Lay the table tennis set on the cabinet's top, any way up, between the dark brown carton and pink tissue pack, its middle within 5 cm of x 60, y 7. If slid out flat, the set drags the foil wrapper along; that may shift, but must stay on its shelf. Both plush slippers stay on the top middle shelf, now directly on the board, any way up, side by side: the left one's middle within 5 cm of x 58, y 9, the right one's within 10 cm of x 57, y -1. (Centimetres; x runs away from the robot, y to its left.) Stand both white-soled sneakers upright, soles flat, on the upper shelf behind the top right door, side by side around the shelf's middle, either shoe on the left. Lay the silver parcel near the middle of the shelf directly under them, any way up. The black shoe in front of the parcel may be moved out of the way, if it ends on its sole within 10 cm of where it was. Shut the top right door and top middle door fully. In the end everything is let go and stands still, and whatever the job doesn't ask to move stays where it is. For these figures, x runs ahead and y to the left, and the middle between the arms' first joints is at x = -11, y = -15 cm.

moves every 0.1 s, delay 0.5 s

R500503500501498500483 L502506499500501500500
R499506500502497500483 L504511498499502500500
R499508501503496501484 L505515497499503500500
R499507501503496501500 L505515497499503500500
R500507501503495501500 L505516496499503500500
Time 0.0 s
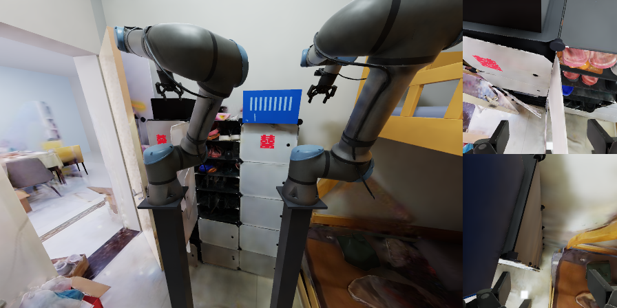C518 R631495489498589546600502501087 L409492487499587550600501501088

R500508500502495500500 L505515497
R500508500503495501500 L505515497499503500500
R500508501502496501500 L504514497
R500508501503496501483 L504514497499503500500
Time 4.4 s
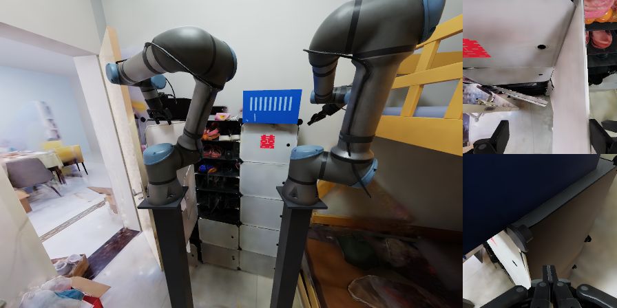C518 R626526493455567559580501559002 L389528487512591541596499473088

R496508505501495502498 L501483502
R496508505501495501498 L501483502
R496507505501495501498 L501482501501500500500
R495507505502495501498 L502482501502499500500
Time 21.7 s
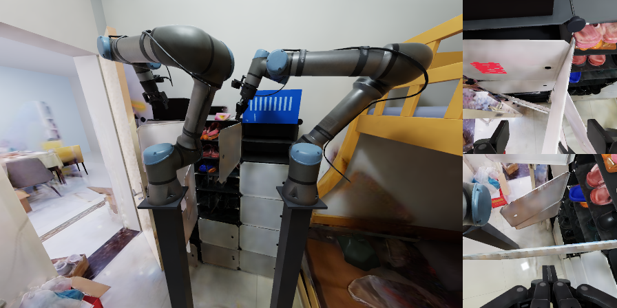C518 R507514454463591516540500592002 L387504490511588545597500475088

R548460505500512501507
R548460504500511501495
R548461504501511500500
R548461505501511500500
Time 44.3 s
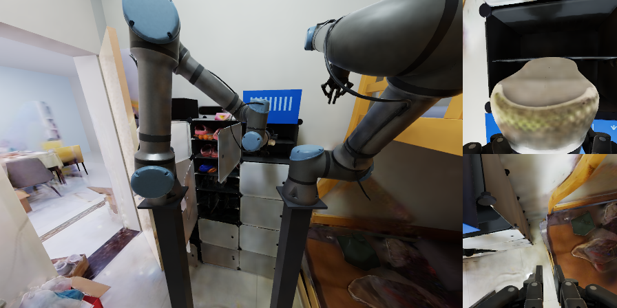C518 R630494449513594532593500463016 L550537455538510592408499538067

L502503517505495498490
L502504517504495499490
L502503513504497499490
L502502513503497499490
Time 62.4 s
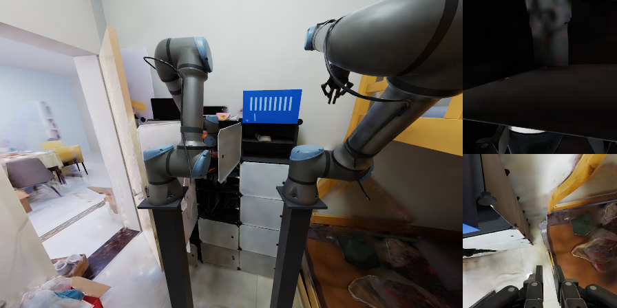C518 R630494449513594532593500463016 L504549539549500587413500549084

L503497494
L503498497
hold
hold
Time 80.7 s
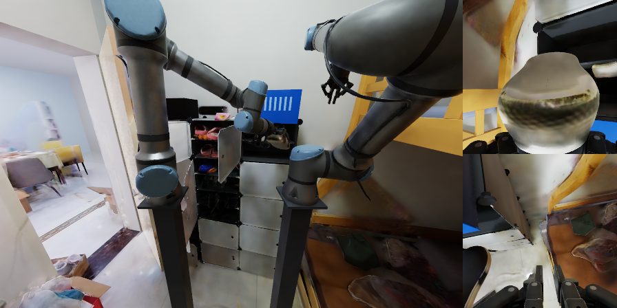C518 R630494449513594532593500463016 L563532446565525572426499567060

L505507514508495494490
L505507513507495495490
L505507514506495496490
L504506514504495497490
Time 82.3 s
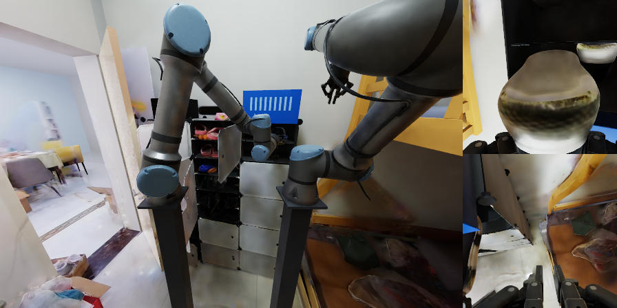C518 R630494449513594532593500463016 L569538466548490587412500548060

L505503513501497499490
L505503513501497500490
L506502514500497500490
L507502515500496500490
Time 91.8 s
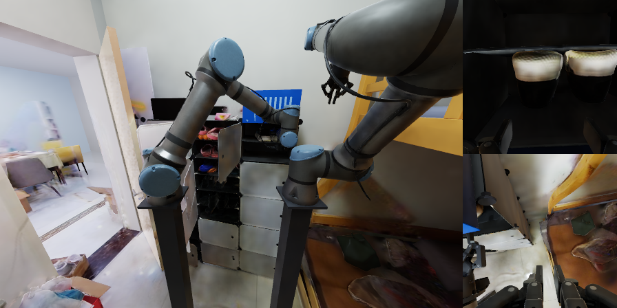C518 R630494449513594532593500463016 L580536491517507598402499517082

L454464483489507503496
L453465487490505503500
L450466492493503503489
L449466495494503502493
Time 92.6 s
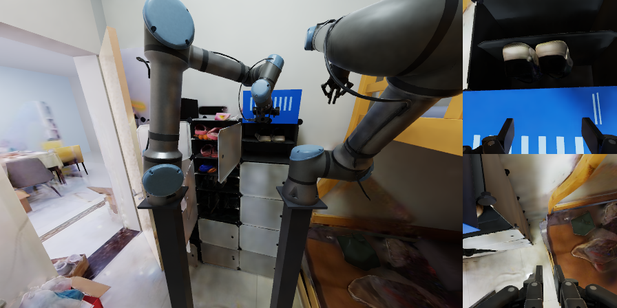C518 R630494449513594532593500463016 L551510474531538587406500534078

L449467496496502502486
L448466497495502502493
L449466497495502502487
L448465498496502501493
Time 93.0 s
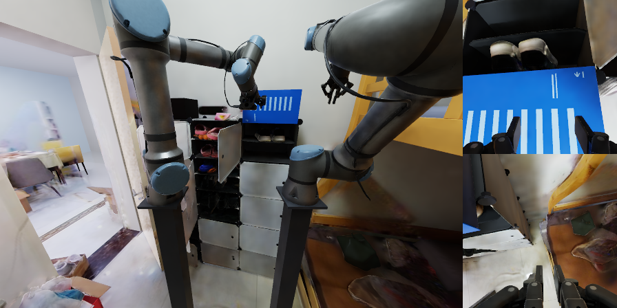C518 R630494449513594532593500463016 L532498472532544584407499536064

L449466497496502502486
L449466498496502502493
L449466497495503502487
L449466497496502501493
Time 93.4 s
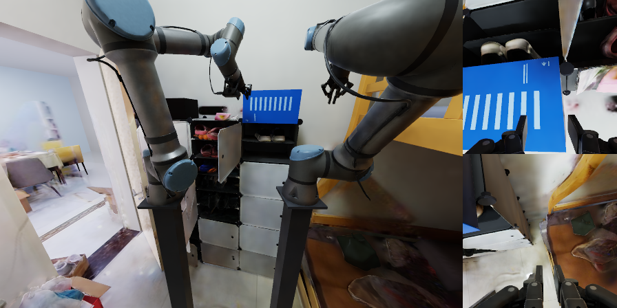C518 R630494449513594532593500463016 L513486471533550580408499539050

L467478499498501501494
L486490500
hold
hold
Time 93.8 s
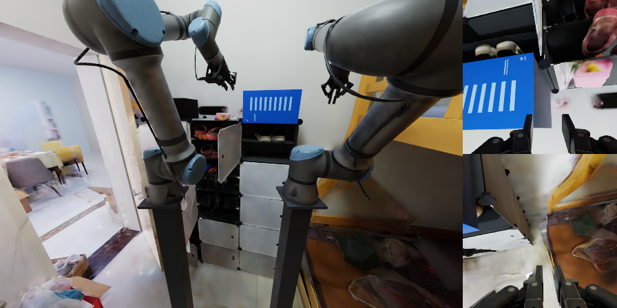C518 R630494449513594532593500463016 L495473469534555576409499542037

hold
hold
L500502503
L501506508
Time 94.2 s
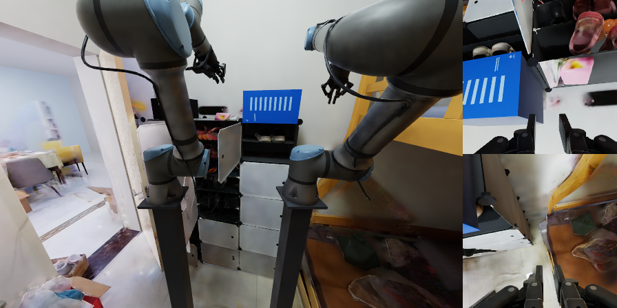C518 R630494449513594532593500463016 L484466469535557574410499543030

L501513517501500499500
L501521526501500498500
L501528533502500497500
L501534539503500497500
L500541542504500497500
L498548544504500497500
L497554544504500497500
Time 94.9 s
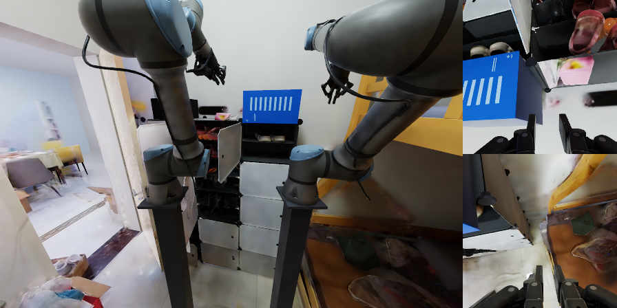C518 R630494449513594532593500463016 L484469472535556575410500543030

L496558542504500497500
L494562539505500496500
L493565534505501496500
L492568529506501497500
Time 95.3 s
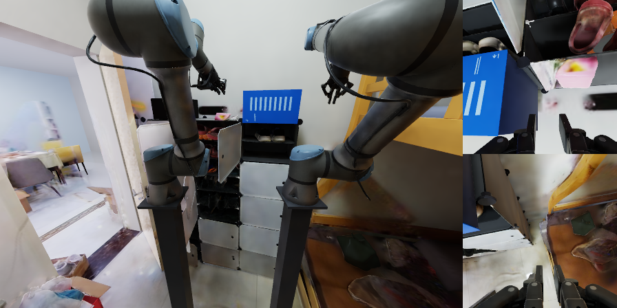C518 R630494449513594532593500463016 L485479484537553577410501543030

L492568522506501497500
L492568515506500497500
L492566508505500497500
L493563501505500498500
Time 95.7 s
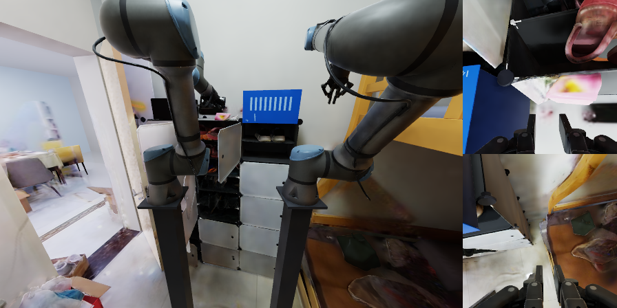C518 R630494449513594532593500463016 L483502501539546580410503543030

L494559496505501498500
L496555490505501498500
L497550487505501498500
L498544483505501499500
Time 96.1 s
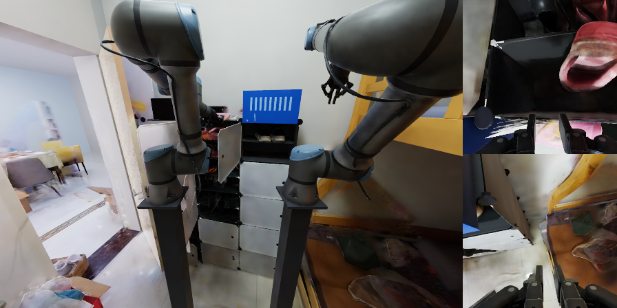C518 R630494449513594532593500463016 L480526509542538583410503544030

L499537482504501499500
L500532481503501499500
L501526483503500499500
L502520485
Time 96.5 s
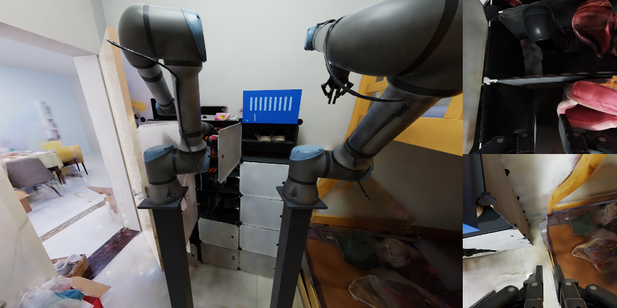C518 R630494449513594532593500463016 L478547507543531585411502545030

L502514489502500500500
L501509493
L500504496
hold
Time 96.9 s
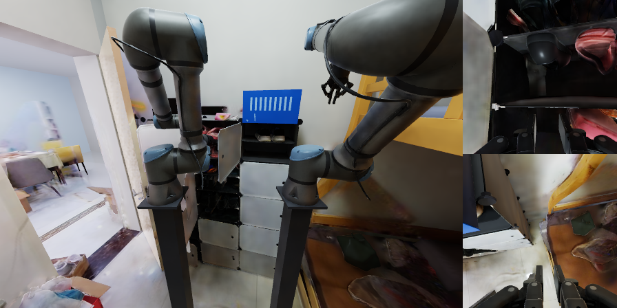C518 R630494449513594532593500463016 L478560501544527586411501546030

hold
hold
hold
L501502503
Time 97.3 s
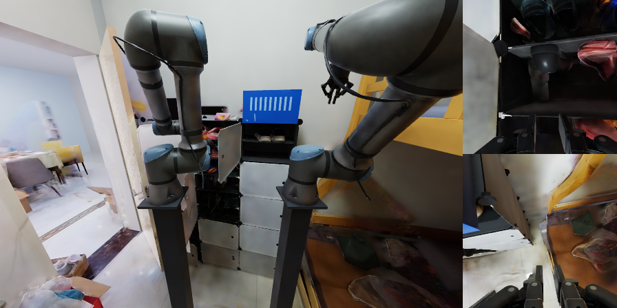C518 R630494449513594532593500463016 L478565497545525586411500546030

L502507510501500500500
L505515521502499499500
L508524529503499499500
L514531533503498499500
L518537532503498499500
L522539527503498498500
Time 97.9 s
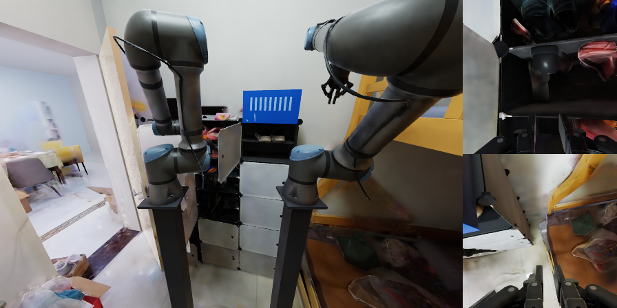C518 R630494449513594532593500463016 L478566498545524586411500546030

L521537521503499497500
L519531514503499497500
L513521508
L506510503
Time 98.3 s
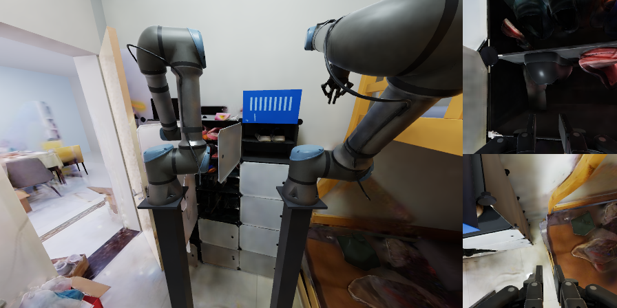C518 R630494449513594532593500463016 L481574508543521588410499545030

L501503501
hold
hold
hold
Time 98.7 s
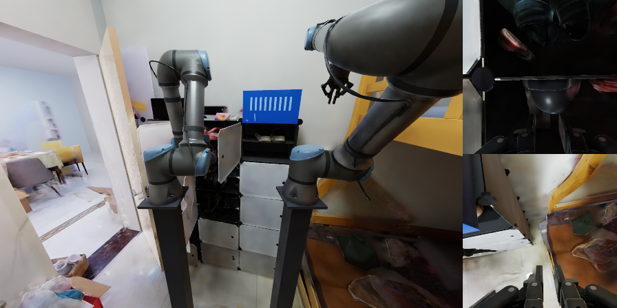C518 R630494449513594532593500463016 L488587515542516589410500543030

hold
L501501506
L502502512
L503503517
L503504516
L503504516
L503504516
L503503512
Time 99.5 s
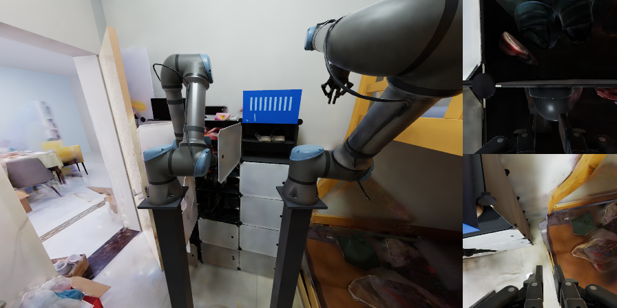C518 R630494449513594532593500463016 L489588516542516589410500543030

L502502512
L501501513
L500500517
L500500516
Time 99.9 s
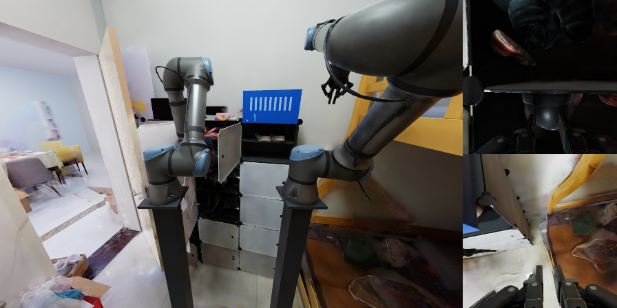C518 R630494449513594532593500463016 L490590522542516589410500543030

L500500516
L500500515
L500501514
L500501508
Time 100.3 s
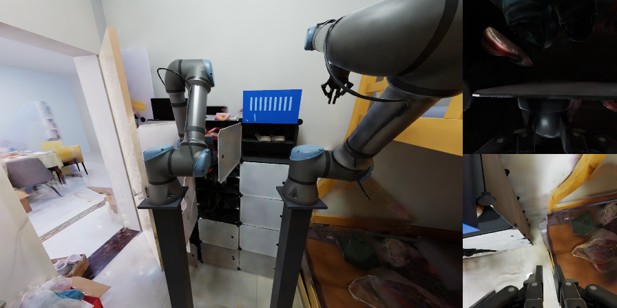C518 R630494449513594532593500463016 L491590527542516589410500543030

L500501507
L500500507
L500500510
L500500509
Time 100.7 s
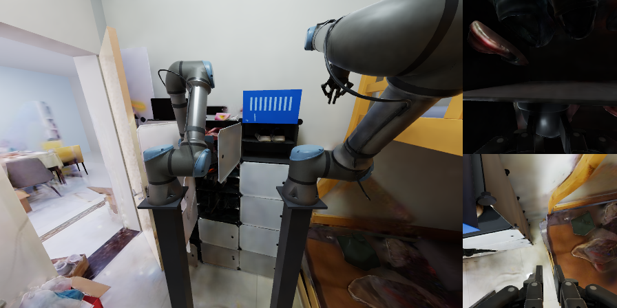C518 R630494449513594532593500463016 L491590532542516589410500543030

L499500508
L499500507
L499500507
L500501506
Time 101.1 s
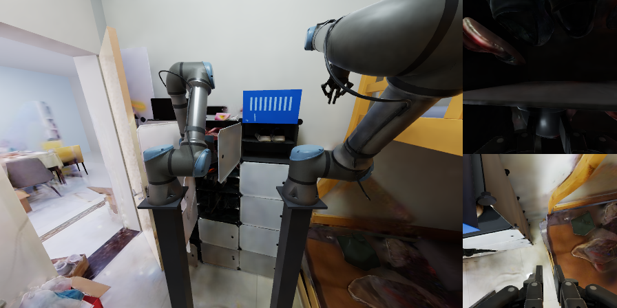C518 R630494449513594532593500463016 L491590535542516589410500543030

L500501505
L500501505
L500500505
L500500504
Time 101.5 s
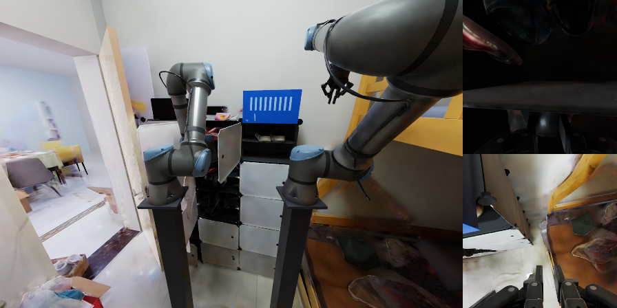C518 R630494449513594532593500463016 L491590538542516589410500543030

L500500503
L500500503
L500500504
L500500504
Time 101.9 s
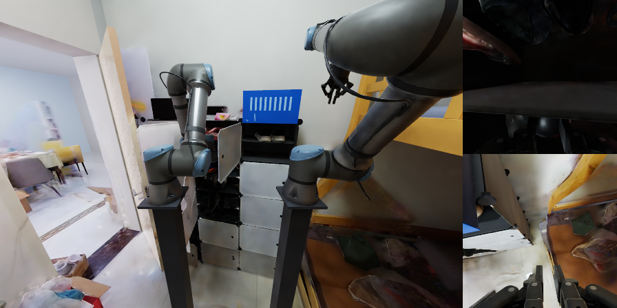C518 R630494449513594532593500463016 L491590540542516589410500543030

L500500503
L500500503
L500500503
L500500504
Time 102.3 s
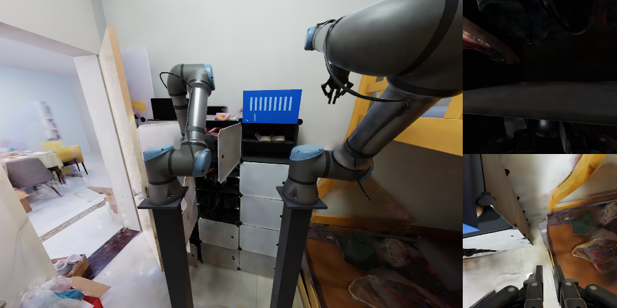C518 R630494449513594532593500463016 L491590541542516589410500543030

L500501503
L500501503
L500500503
L500500502
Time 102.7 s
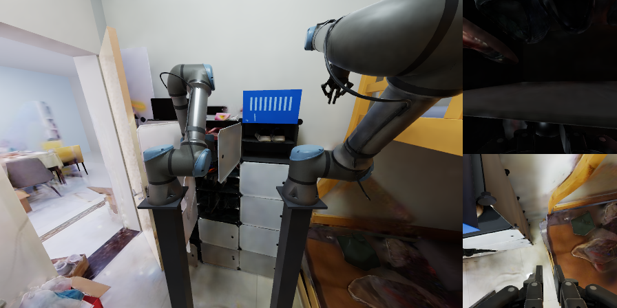C518 R630494449513594532593500463016 L491590542542516589410500543030

hold
hold
hold
hold
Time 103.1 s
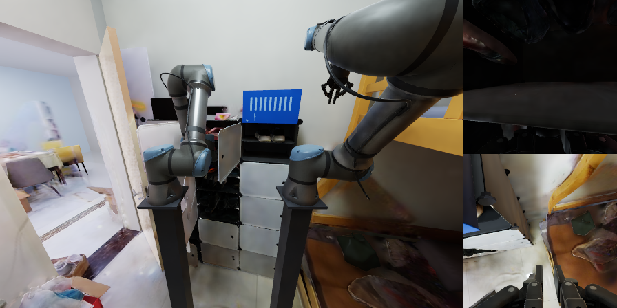C518 R630494449513594532593500463016 L491590543542516589410500543030

L502487493504504498500
L505475485507507496500
L511466484509510494519
L517467490509511495519
L520468494508512495533
L520468494508512495519
L512479496505508496515
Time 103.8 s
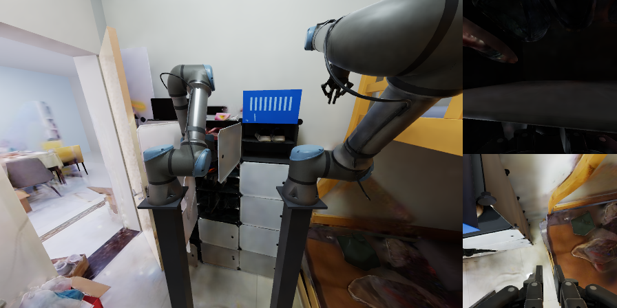C518 R630494449513594532593500463016 L491588542545513589411500545030

L505490498503503498500
hold
hold
hold
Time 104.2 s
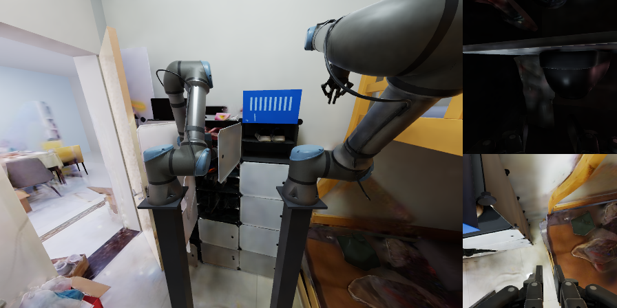C518 R630494449513594532593500463016 L496578538555502583417500555049

hold
L504500505
L507501510
L509501515
